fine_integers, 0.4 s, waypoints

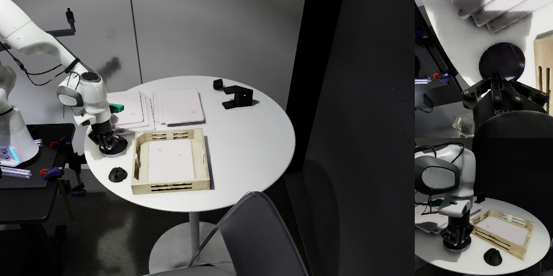R 423 -111 15, 0 0 -100, 97 -23 0, 7. Camera 828 -1202 1006, 0 76 -65, 100 0 0
42307,-11135,1502,24602,19481,-19,736

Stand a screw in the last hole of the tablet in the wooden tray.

42425,-11137,1400,24642,19514,-127,135
